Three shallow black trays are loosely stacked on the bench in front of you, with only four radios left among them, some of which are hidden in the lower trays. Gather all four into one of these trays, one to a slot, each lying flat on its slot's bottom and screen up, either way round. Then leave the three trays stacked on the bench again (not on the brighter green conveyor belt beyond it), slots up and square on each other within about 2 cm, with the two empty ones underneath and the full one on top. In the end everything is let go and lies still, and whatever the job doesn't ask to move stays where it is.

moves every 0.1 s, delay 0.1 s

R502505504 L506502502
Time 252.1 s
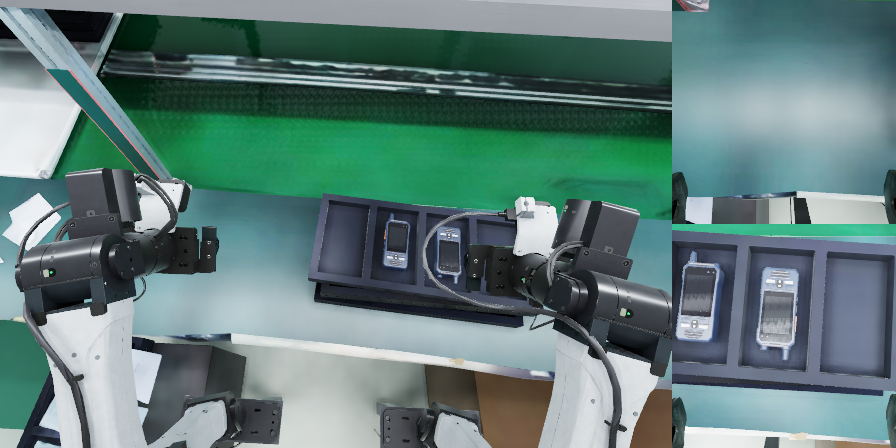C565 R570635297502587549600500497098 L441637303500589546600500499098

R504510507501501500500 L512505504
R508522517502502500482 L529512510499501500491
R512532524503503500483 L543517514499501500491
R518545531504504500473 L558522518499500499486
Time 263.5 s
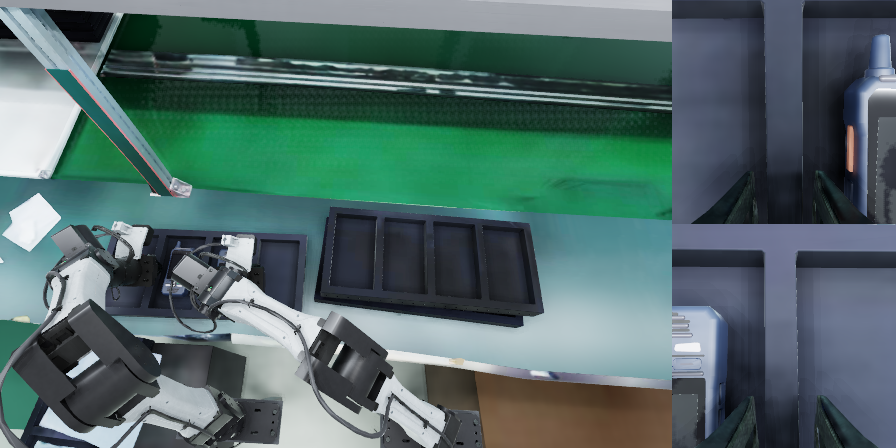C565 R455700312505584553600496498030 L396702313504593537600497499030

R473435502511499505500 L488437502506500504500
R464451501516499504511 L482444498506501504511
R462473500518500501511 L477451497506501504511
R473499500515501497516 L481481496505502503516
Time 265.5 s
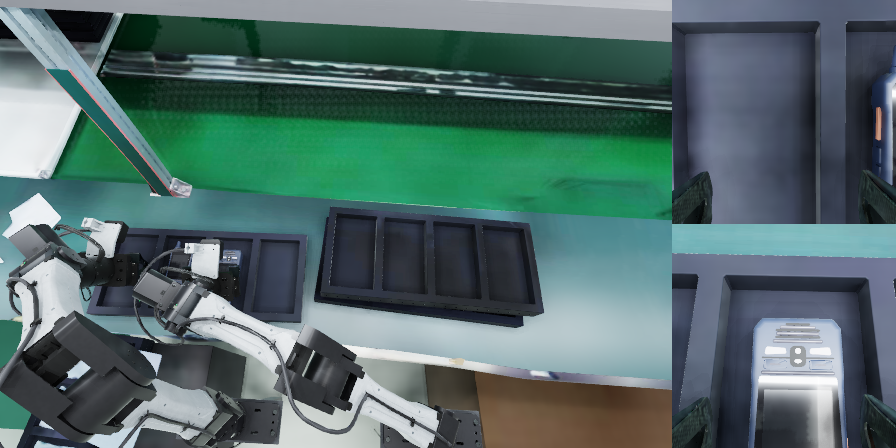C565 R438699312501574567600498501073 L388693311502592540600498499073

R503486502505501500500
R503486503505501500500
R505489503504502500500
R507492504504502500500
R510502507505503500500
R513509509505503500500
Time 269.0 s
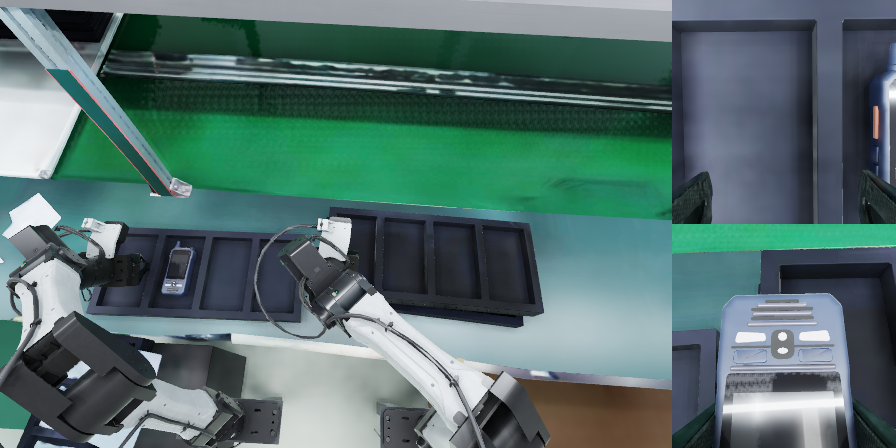C565 R507676315505574567600500492054 L388693311502591540600498498073

R583482504504495498490
R581484503504494498490
R579486501503493498490
R577487501503492498490
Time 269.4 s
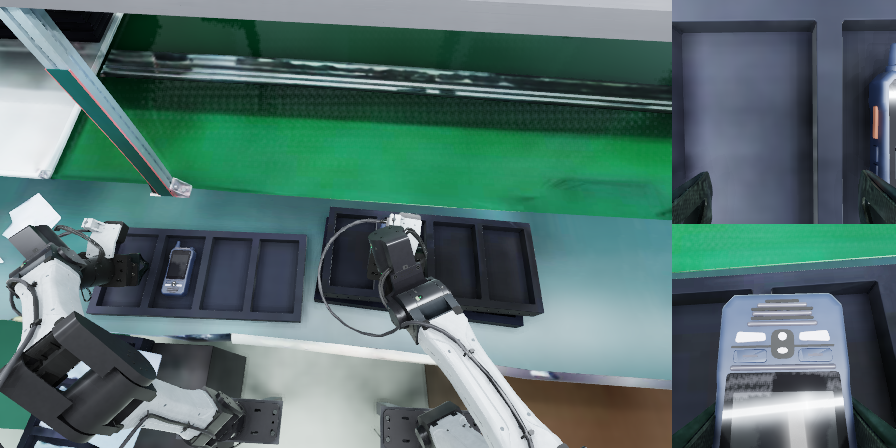C565 R538673316508574567599501488054 L388693311502591540600498498073

R574487502504491498490
R572487502504490498490
R570487503504489498490
R569485505505488498490
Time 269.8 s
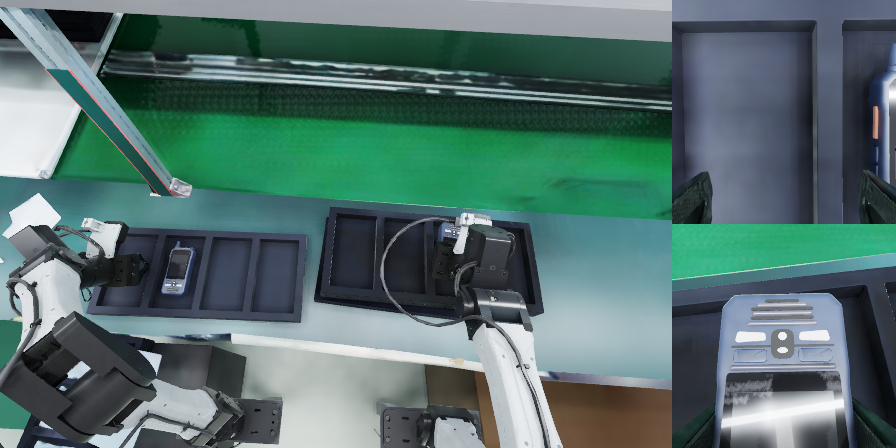C565 R569672315510575565599501483054 L388693311502591540600498498073

R568482509506488498490
R568475512507488497490
R554490513508488496490
R541509512509489495490
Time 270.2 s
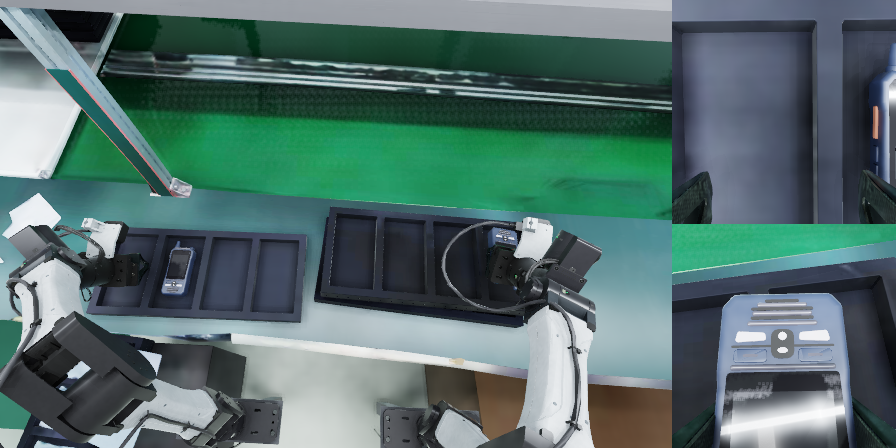C565 R596674314508577564599504484054 L388693311502591540600498498073

R519515509507490496490
R503515504505492498490
R495507500503494499490
R496499500503496499490
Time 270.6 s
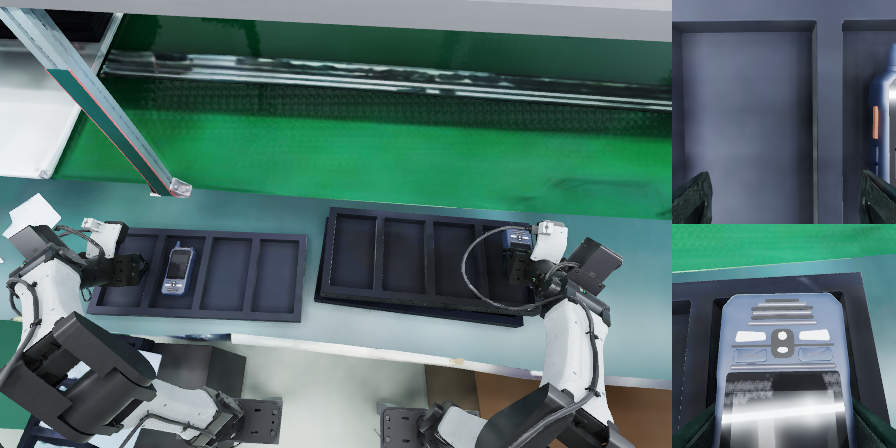C565 R604681317505574567599502489054 L388693311502591540600498498073

R498494500504497498490
R498494500503497498490
R498494500503497498490
R499494499503498498490
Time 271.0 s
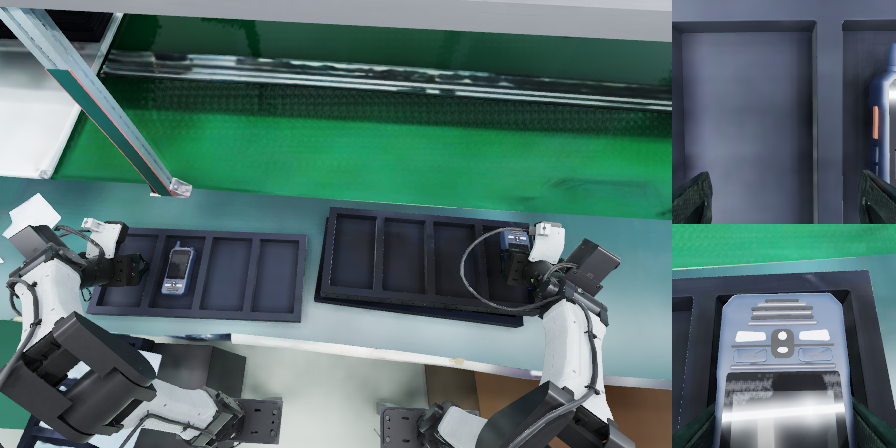C565 R604681317505574567600502491054 L388693311502591540600498498073

R498494499503498499490
R498494499503498499490
R499494499503498499490
R499495499503498498490
R499495499503498498490
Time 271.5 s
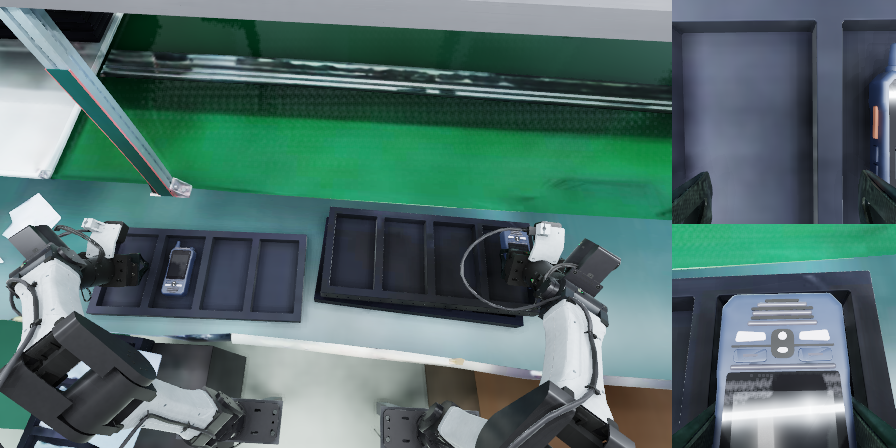C565 R604681317504574568600502491054 L388693311502591540600498498073

R498495499503498498490
R499494500503498498490
R499494500503498498490
R499494500503498498490
R498497500503498498490
R498501499503498498490
R498511498503498499490
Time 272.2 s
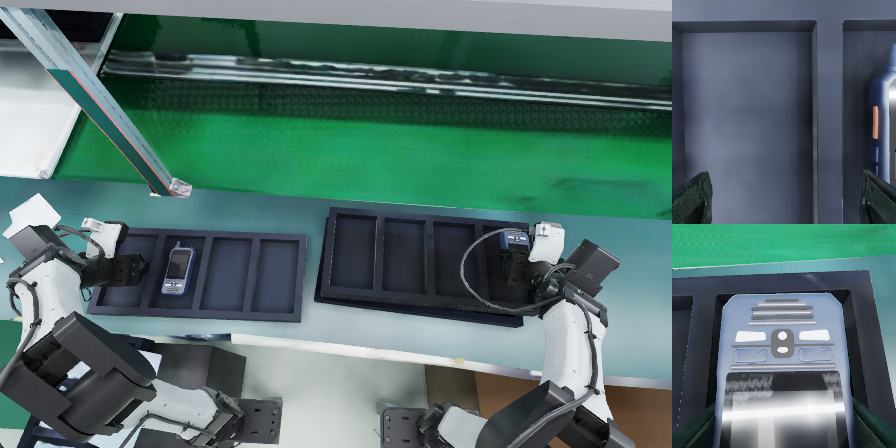C565 R604682317505573568600502491054 L388693311502591540600498498073

R497519497502498499490
R497524497
R497525497
R498520498
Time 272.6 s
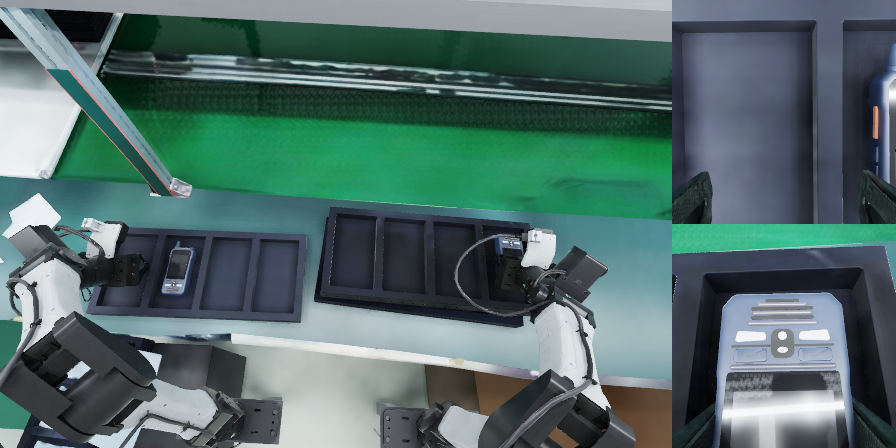C565 R604689317505573568600502491054 L388693311502591540600498498073

R498516498
R498510499502498499490
R498507499502498499490
R498505498501498499516
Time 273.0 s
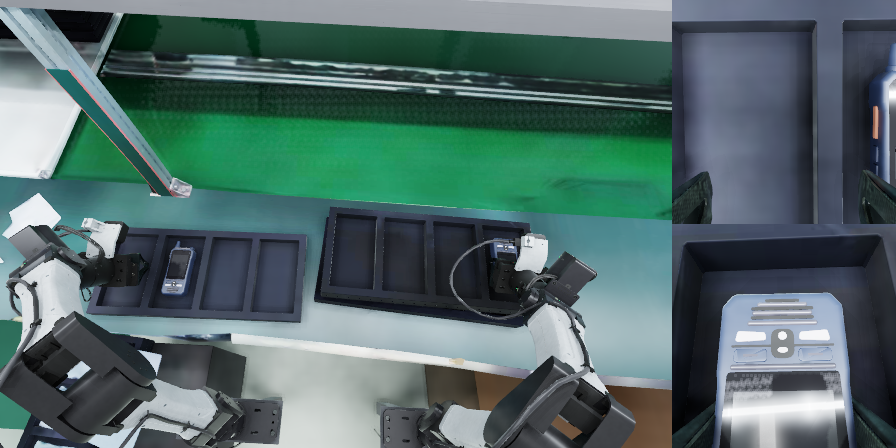C565 R604694317505572569600501492054 L388693311502591540600498498073

R498505497501498499516
R497505497500498500514
R497504496500499500507
R497504497500498499507
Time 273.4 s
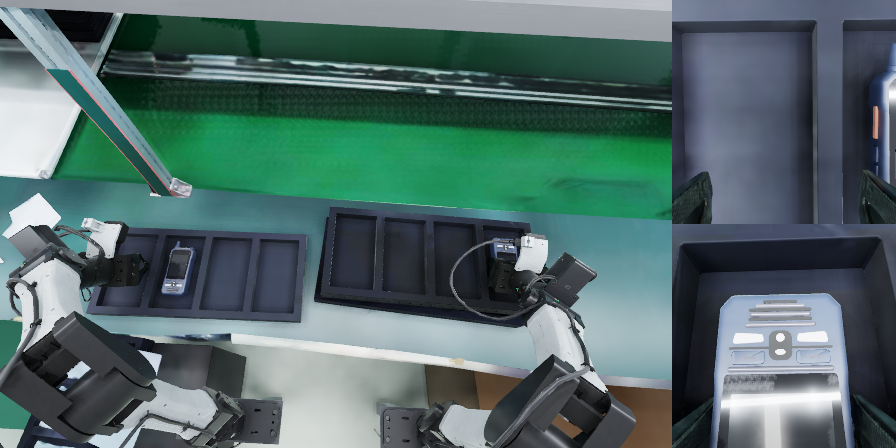C565 R604695317505572569600501492062 L388693311502591540600498498073

R497504497500498500507
R501489501502499498507 L505499500
R504473506503498497507 L509498500
R504464507503499497507 L522494501
R505456508505499496506 L532491501
R504445507506499495500 L546488503
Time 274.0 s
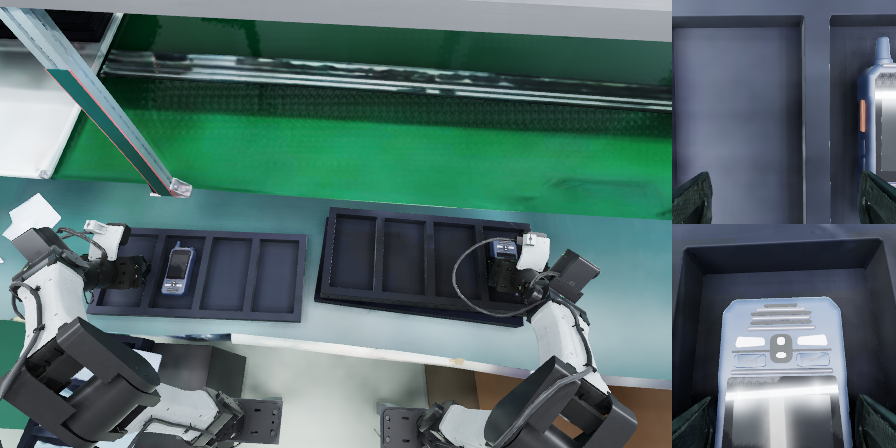C565 R604693317503574567600503492068 L391692310502591541600498498073

R502437505506499495500 L551487503
R493433504503499495500 L542501502
R484433504500499495500 L531516501498497500500
R474446503496499495493 L516524498496496499500
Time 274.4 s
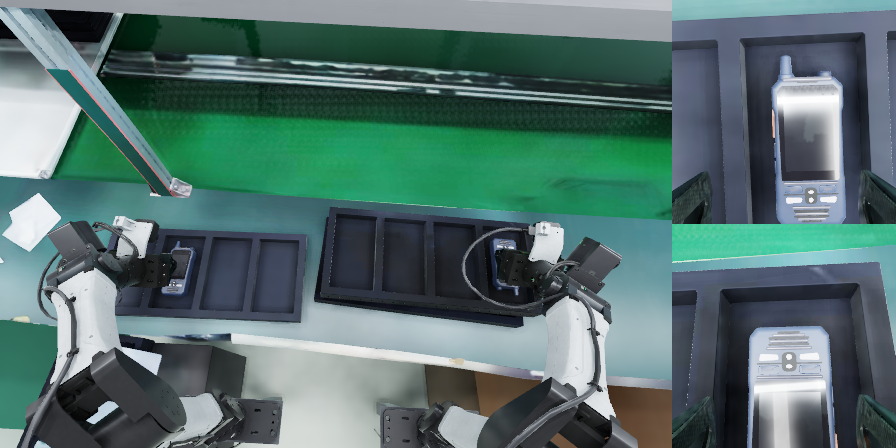C565 R602680316501577564600505493069 L407688311502590544600500495073

R470459502493500494493 L509523496495497499500
R477479500494502495488 L502513499497497500500
R486493500497503495492 L502509500497498500500
R496510499500504495489 L502507500497499500500
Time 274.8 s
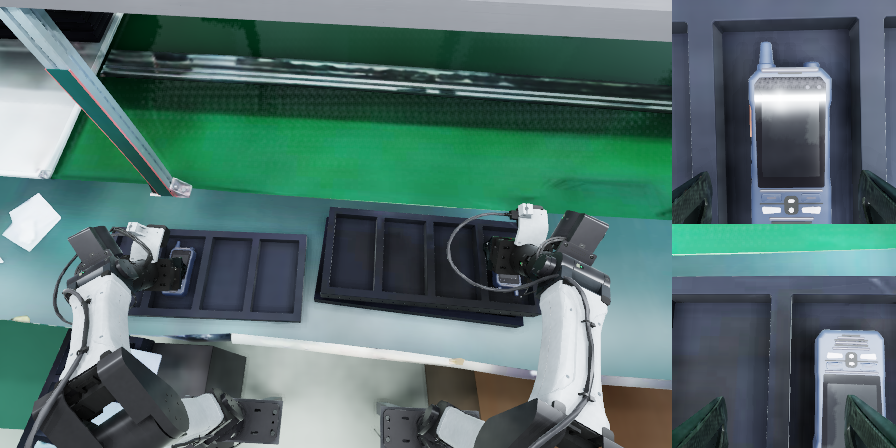C565 R591673318498583556600505496056 L410693310502591542600499497073

R499525498501503496492 L502507500
R499526494500503497488 L502507500
R498518492499502498491 L502507500
R499506496 L502506500
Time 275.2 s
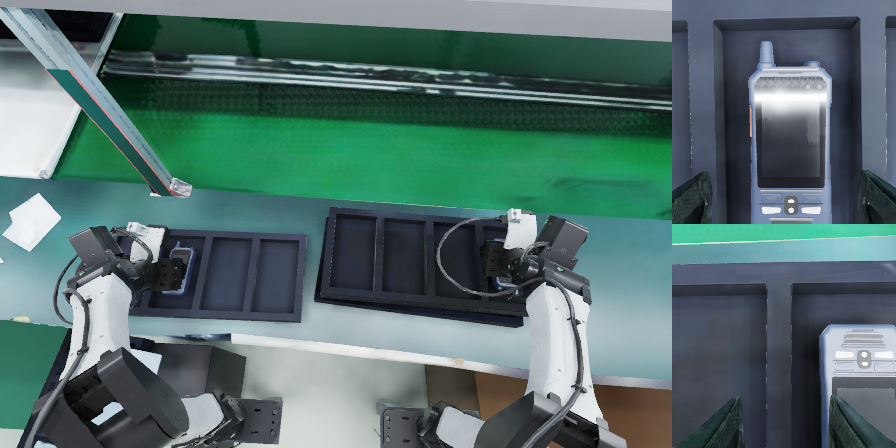C565 R590680318502583555600502494041 L410693310501591542600500498073

R499501497 L502506500
R499499497 L501506500
R499499497 L501506500
R499499497 L501506500
R499499497 L501506500
R499499497 L501506500
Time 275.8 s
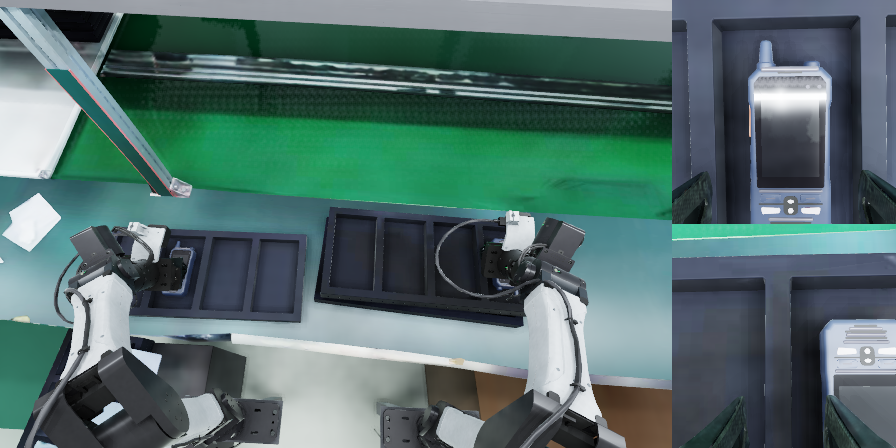C565 R590681317502583555600502493039 L410693310501591542600500498073

R499497498 L501506500
R500495499 L501505500
R500495500 L500503500
R500496500
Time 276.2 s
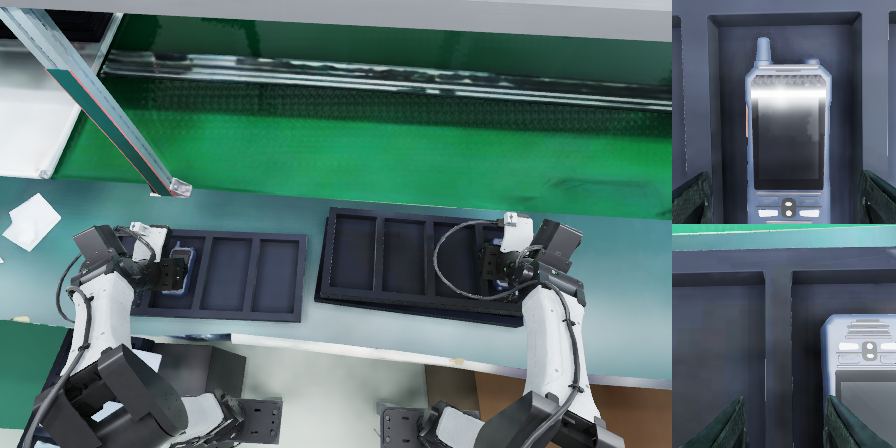C565 R590682317503584555600501493039 L410694310501592540600500498073

R500496500
R500496500
R500496500 L501504501
R499496500 L501507503
R500496500 L503516505
R500497500 L504524506499501499500
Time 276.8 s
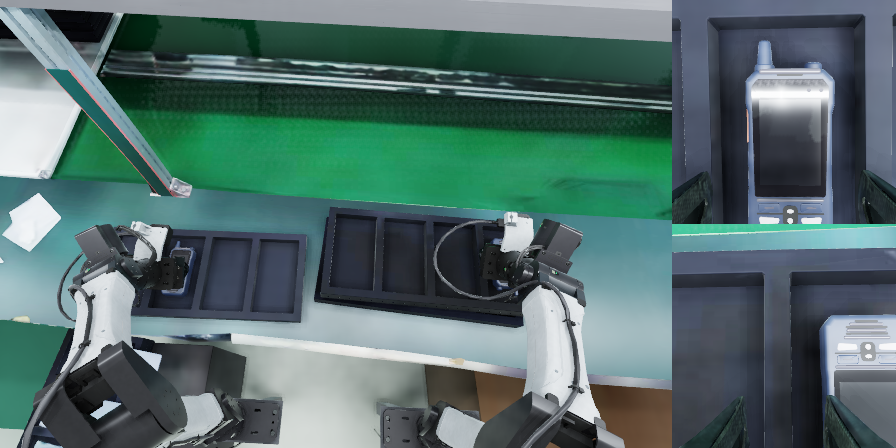C565 R590681317503583555600501493039 L410696311501591541600500498073

R500498500 L505530503
R500498500 L504531500
R500498499 L503526497
R500498499 L502521497
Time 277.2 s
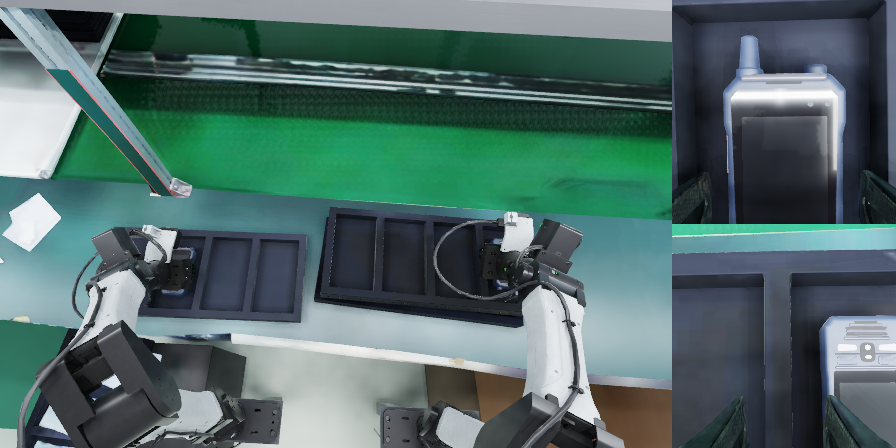C565 R590681317503583555600501493039 L411705312501591541600500497073

R500498500 L502515498
R500497500 L502513498
R500497500 L502512498499500499493
R500497500 L502512498499500499493
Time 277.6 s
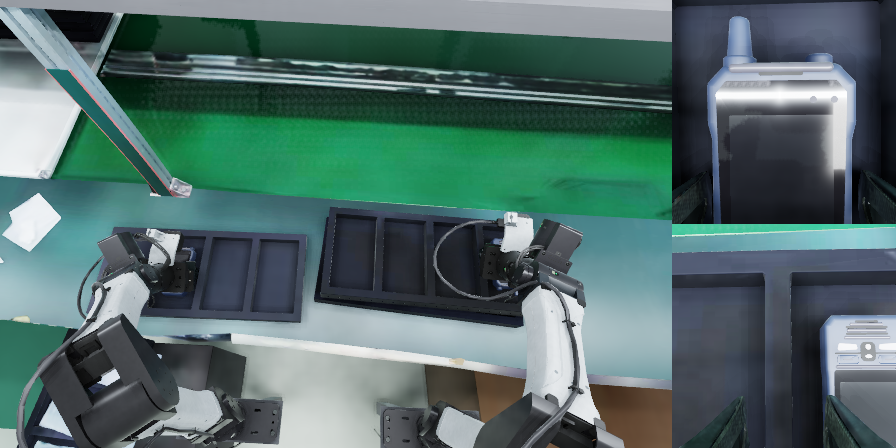C565 R590681317503583555600501493039 L411708312501591541600500497072

R500497500 L502511496498500499460
R500497500 L502511495498500499460
R500498500 L503511493496500499460
L502511493496500499460
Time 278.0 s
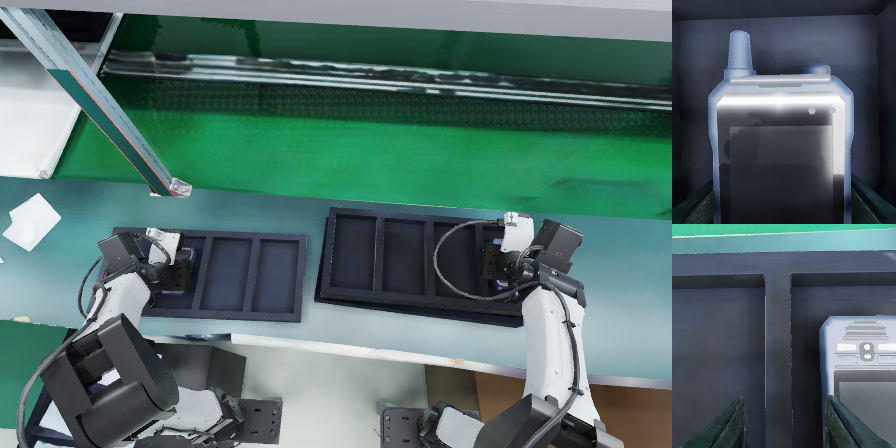C565 R590681317504583555600500493039 L411708313501590543600500497054

L502511493496500499460
L498493497498500500490
L494475503499500501490
L495454505
L496437508503500503490
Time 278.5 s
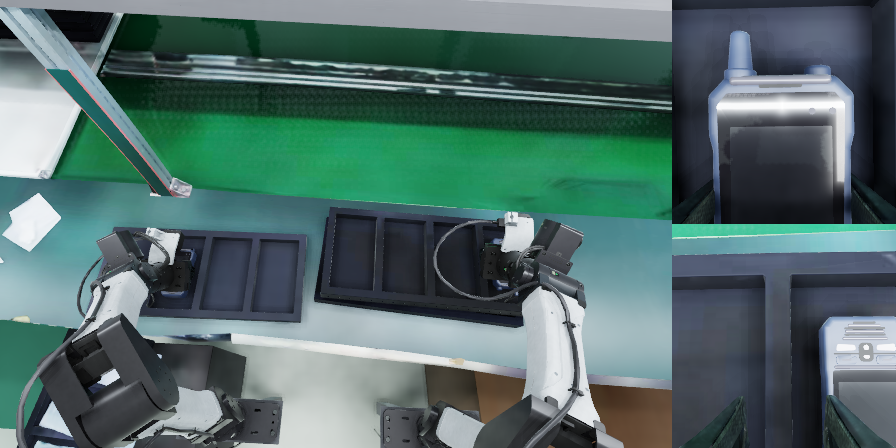C565 R590681317504583556600500493039 L412706312504592538600497497054

L518429515507500505490
L540428520509501506490
L564443519507500504490
L571456516506498502490
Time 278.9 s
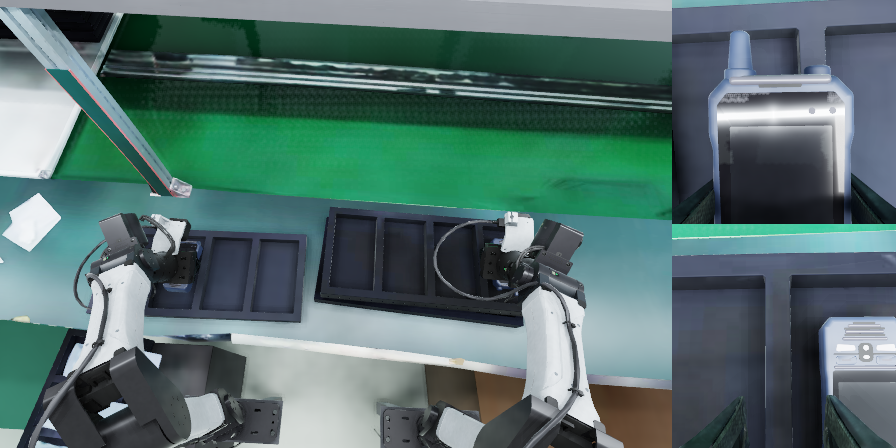C565 R590681317504583556600500493039 L423691313504593537600499493054

L573465513504495501490
L573470510503493500490
L573470510503492500490
L572466514505491500490
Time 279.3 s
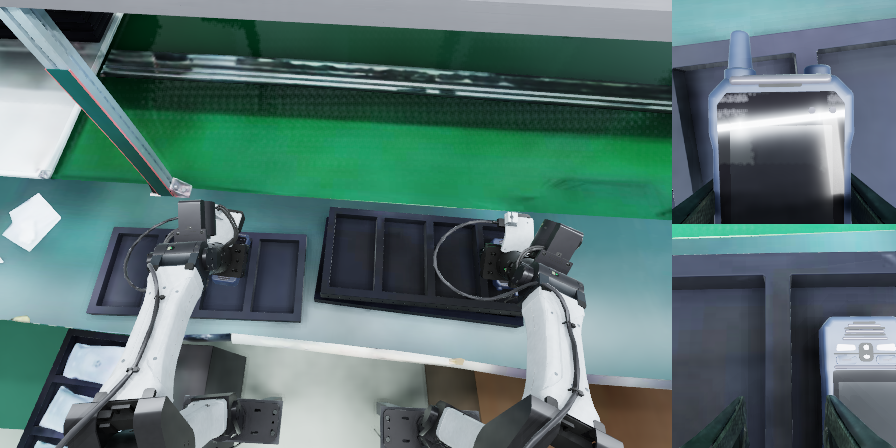C565 R590681317504583556600500493039 L451685314505594535599499487054

L572464518507491500490
L571468519506490500490
L571473518505490500490
L572473518505491500490
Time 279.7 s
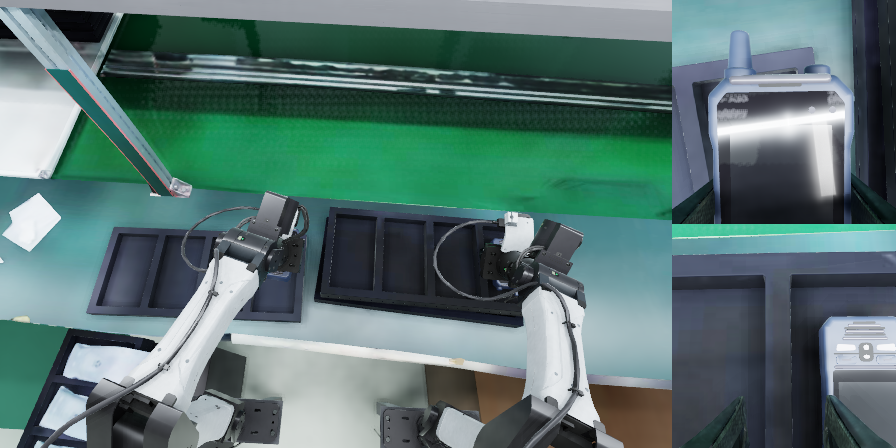C565 R590681317504583556600500493039 L480679316505593535599500486054

L572471519506492500490
L572471520506492499490
L559489518506492499490
L546508516506493499490
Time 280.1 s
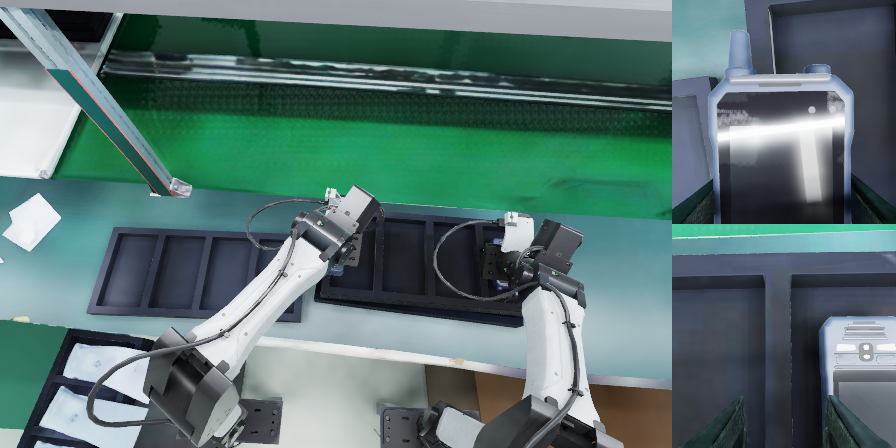C565 R590681317504583556600500493039 L507675318503593535599502487054

L522515512505494499490
L509511511505495499490
L499500508505496500490
L495498504503497501490
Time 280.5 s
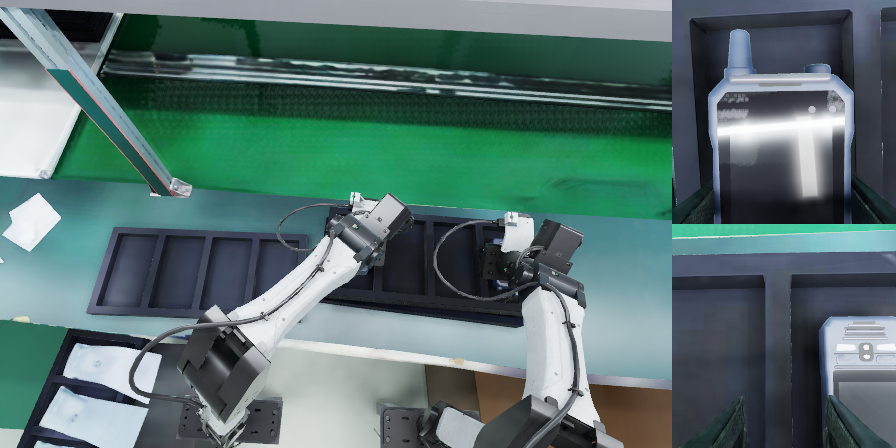C565 R590681317504583556600500493039 L517681320504593538600500490054

L496496503503498501490
L497495503503498501490
L497495503503499501490
L497494503503499501490
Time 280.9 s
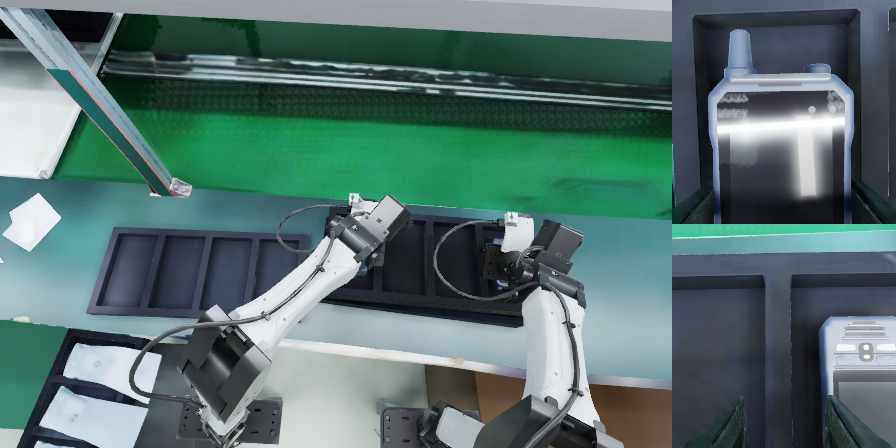C565 R590681317504583556600500493039 L516682321503592538600500492054

L497494503
L497494503
L498494503
L498494503
L498494503
L498494502
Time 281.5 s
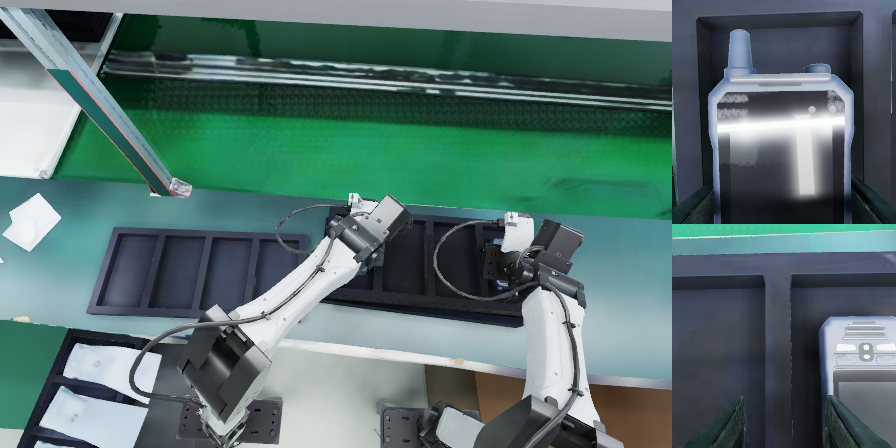C565 R590681317504583556600500493039 L516682321502592539600501492054

L499495502
L498498503
L497502504
L495511505
L492519506
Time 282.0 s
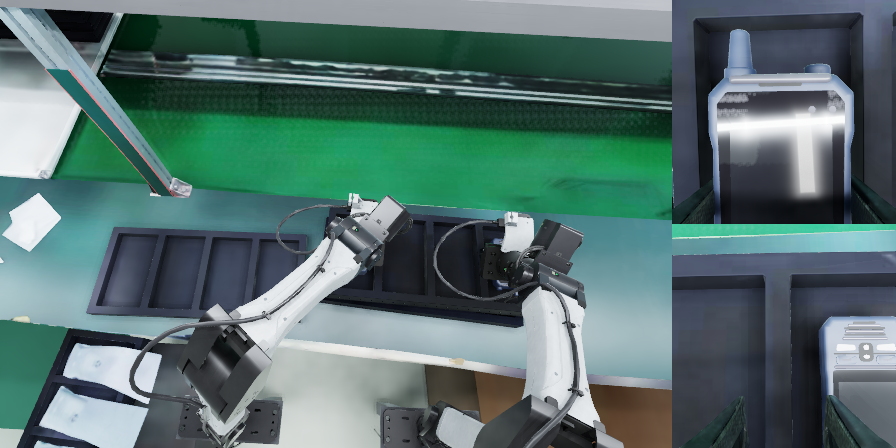C565 R590681317504583556600500493039 L516683321503592539600500492054

L491524505
L493526503
L493523503
L493521503
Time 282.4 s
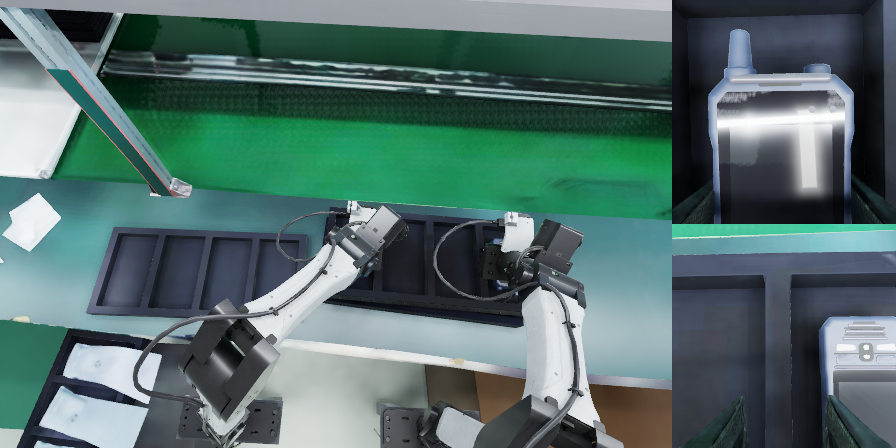C565 R590681317504583556600500493039 L516691321504591540600499492054

L493515503
L494512504
L494509503499500502516
L493509503499500502516
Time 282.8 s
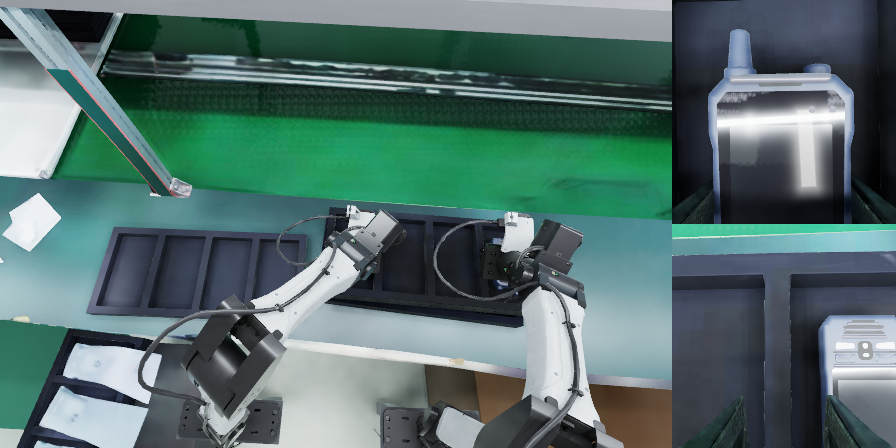C565 R590681317504583556600500493039 L516694321504591541600499492054

L494508503499500502514
L492508502
L492508501499500503500
L492508501
L495492506500499501500
L498477510501499500500
L499468510
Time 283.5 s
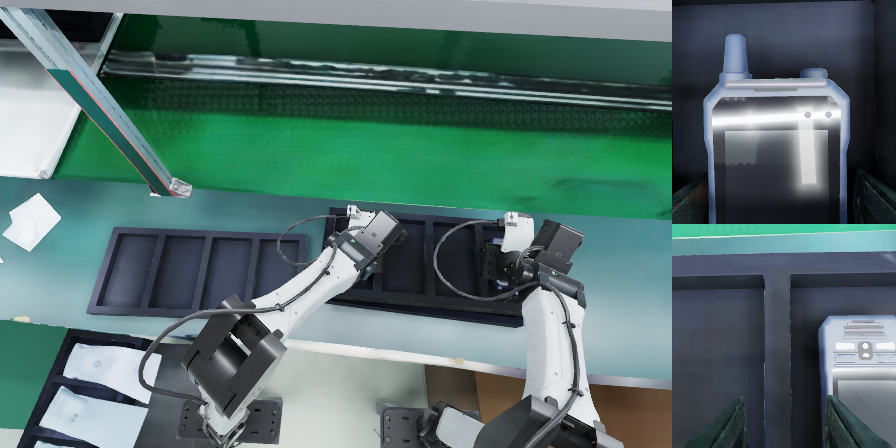C565 R590681317504583556600500493039 L516694321504591540600500492068

L502462513504500498500
L500459509503500499500
L498452506502500500500
L509443507
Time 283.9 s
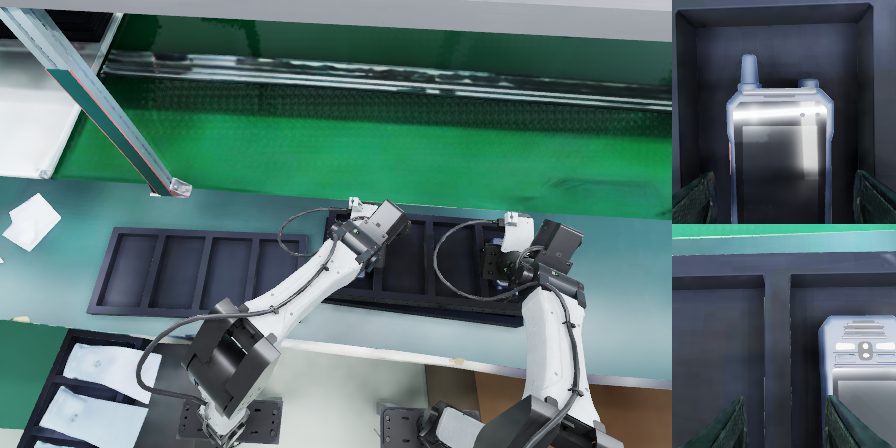C565 R590681317504583556600500493039 L516686322502592539600501492068

L520441506504500499500
L531456505503499499493
L540477501501499500493
L533501500500499500488
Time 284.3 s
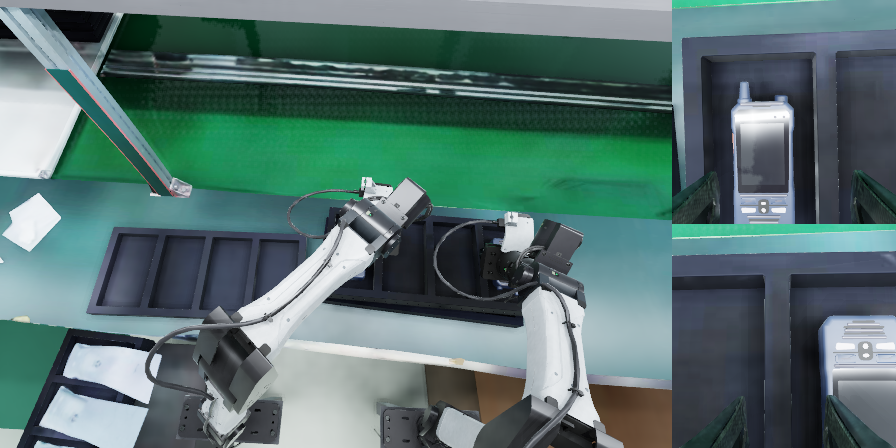C565 R590681317504583556600500493039 L523669322503591540600501491064

L524512501500498500492
L511524502501497500489
L506533505502497500492
L498531500500498502488
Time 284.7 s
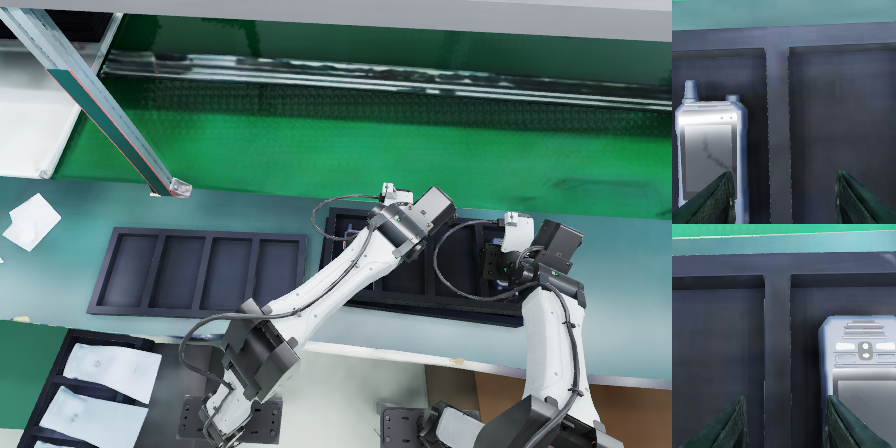C565 R590681317504583556600500493039 L532674322504591541600500492049

L494522498499499503491
L497508500
L497502500
L498500500
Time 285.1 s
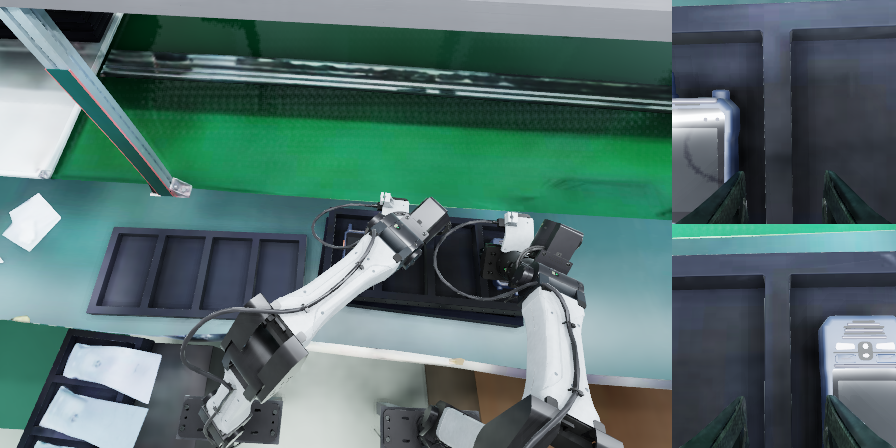C565 R590681317504583556600500493039 L531681322502592540600501492039

L498500500
L498499500
L498499500
L498499500
L498499500
L498499500
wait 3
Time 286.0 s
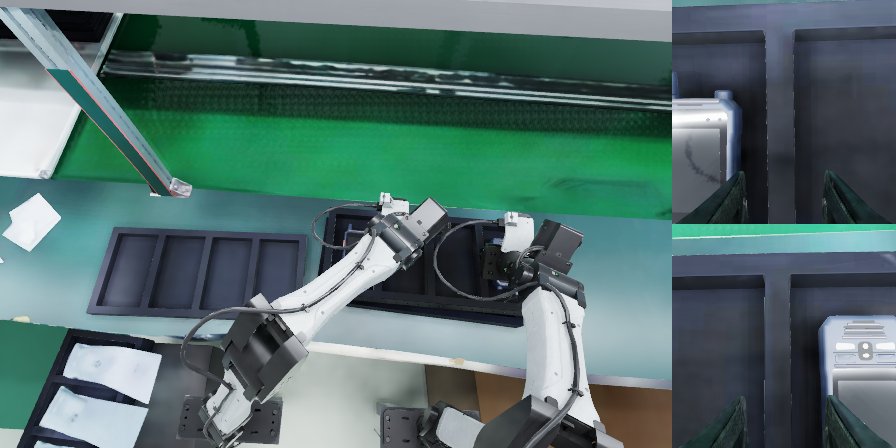C565 R590681317504583556600500493039 L531682322501592540600502493039

R499503500 L499502500
R498507499 L500506499
R497517498 L500515499
R496524497 L500521498
R497529497 L499525497
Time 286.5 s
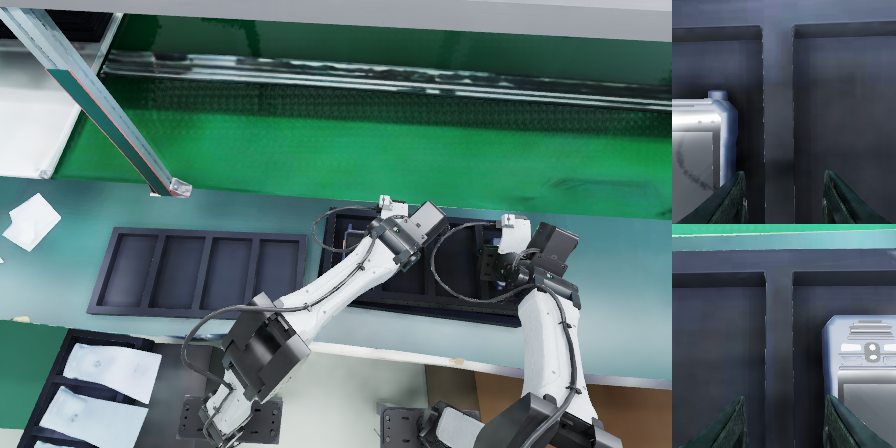C565 R590684317504582557600500493039 L531685322502591541600502493039

R499531497 L498525498
R500530498 L498521499
R500530497496500502500 L498519499
R500526497496500502500 L499515499
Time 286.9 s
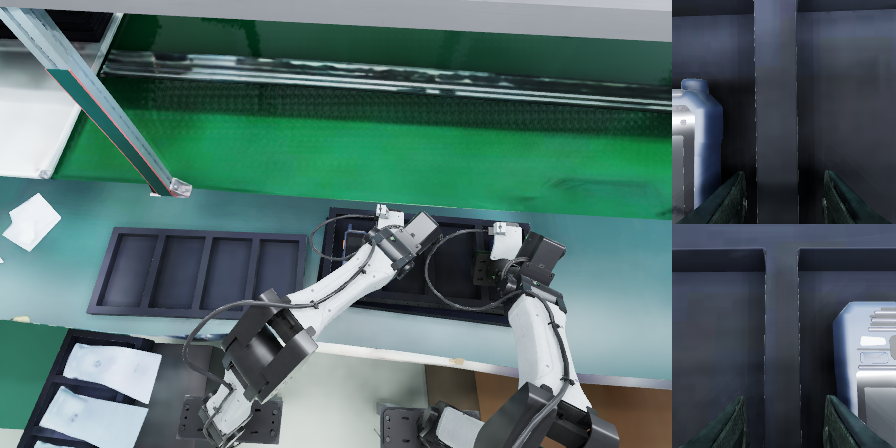C565 R589691317505581558600499493039 L531693321502591541600501493039

R500522497497500502500 L499514499
R500520497496501502500 L498512499
R500520495495501502500 L498512499
R500520494495501502462 L498512499498499501462
